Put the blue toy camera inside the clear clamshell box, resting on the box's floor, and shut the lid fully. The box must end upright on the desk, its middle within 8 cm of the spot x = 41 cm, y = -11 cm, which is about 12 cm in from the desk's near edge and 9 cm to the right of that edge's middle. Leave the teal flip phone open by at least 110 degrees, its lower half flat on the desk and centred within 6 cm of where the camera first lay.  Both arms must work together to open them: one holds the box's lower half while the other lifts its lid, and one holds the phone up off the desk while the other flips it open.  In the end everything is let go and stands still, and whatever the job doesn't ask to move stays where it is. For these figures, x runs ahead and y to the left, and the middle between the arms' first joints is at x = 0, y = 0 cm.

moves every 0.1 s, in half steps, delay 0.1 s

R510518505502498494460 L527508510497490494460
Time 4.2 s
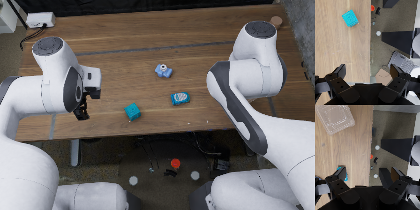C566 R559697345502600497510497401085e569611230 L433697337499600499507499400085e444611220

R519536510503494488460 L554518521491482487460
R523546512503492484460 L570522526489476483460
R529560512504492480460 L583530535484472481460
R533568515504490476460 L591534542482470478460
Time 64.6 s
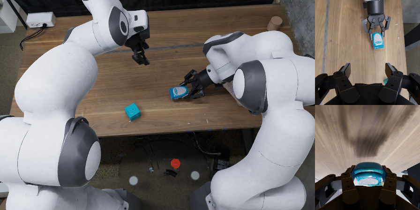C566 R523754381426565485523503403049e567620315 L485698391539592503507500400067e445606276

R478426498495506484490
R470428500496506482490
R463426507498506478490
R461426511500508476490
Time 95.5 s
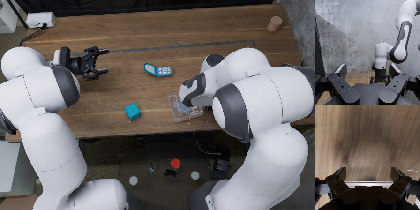C566 R550765373501600500528500404085e555612301 L448702389598479507507500400082e422631314

R562372521
R555352517
R549344510
R548348506
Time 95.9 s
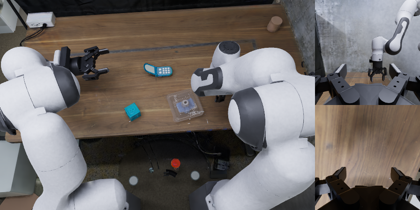C566 R560751378502600499529499404085e561609294 L448702389598479507507500400082e422631314

R530392500
R514436497
R503476492
R497498492
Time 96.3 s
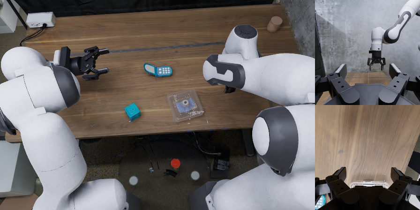C566 R565734379500600501528501404085e568605281 L448702389598479507507500400082e422631314

R497504492
R497504494
R496502498
hold
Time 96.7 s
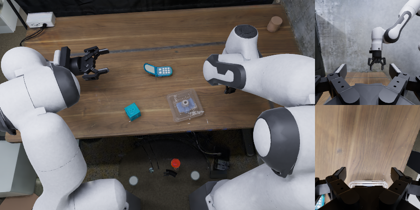C566 R565734378500600500528500404085e568605281 L448702389598479507507500400082e422631314

hold
hold
hold
hold
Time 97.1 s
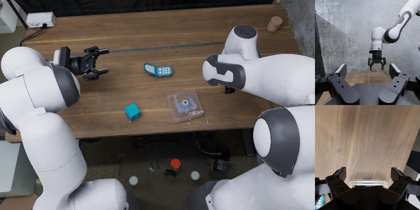C566 R565734378500600500528500404085e568605281 L448702389598479507507500400082e422631314

hold
hold
hold
hold
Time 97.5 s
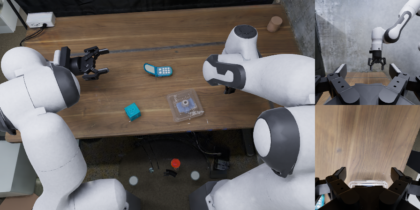C566 R565734378500600500528500404085e568605281 L448702389598479507507500400082e422631314

hold
hold
hold
hold
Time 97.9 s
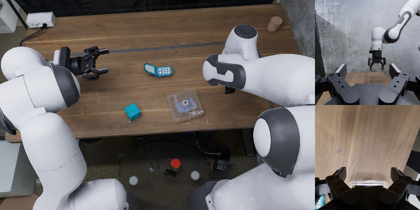C566 R565734378500600500528500404085e568605281 L448702389598479507507500400082e422631314

hold
hold
hold
hold
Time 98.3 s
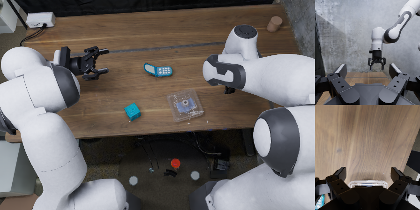C566 R565734378500600500528500404085e568605281 L448702389598479507507500400082e422631314

done
